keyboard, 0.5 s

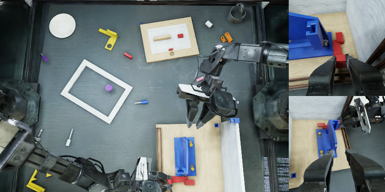R 139 685 59, -24 55 -80, -96 -23 13, 18. L 76 813 -110, 87 49 -5, -5 0 -100, 15. Camera 857, 0 98 20, 100 0 0

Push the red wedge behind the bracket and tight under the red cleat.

L> a9 r8 s1 z15
